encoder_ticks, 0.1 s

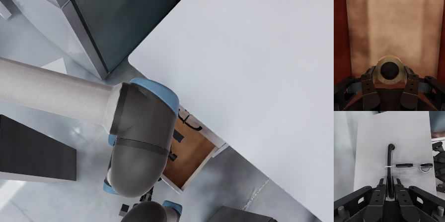R joints -151 43 58 -197 -163 1, 81 -29 189, 95 9 -29, 30 -11 95, 8. L joints -195 11 92 -195 -86 -62, 210 -28 218, 7 -3 -100, -34 -94 0, 48. Camera 60 -102 1585, 21 8 -97, 36 -93 0
326,2533,2712,-197,193,2060,8,-176,2172,3099,-175,1071,1344,48

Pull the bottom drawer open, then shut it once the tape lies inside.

330,2530,2717,-197,193,2063,0,-179,2207,3052,-163,1072,1341,8
